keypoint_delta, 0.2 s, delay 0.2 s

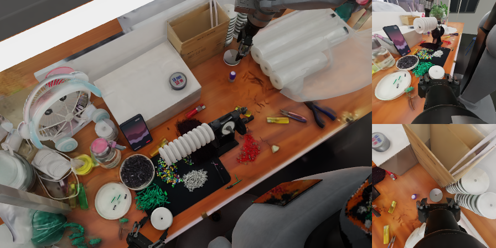R 190 941 654, -20 98 3, 13 0 99, 81. L -83 979 48, 45 61 65, 82 0 -57, 64. Camera 996, 0 93 36, 100 0 0

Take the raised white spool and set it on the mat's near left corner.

R499500500500501496501501505 L497500503510501493486499508
